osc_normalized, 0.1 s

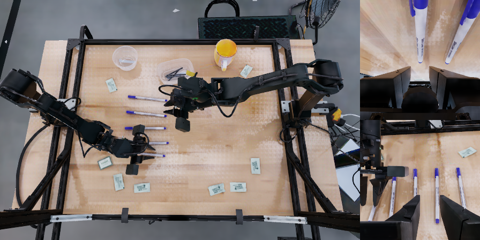R -4 35 163, 3 80 -60, 100 -4 0, 20. L -139 97 35, -7 -76 -65, 100 -10 0, 24. Camera -309 -17 972, 31 1 -95, 1 -100 -1

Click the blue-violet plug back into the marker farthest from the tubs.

[0.000, 0.000, 0.000, 0.000, 0.000, 0.000, 0.48, -0.007, 0.056, 0.092, 0.000, 0.000, 0.000, 0.39]
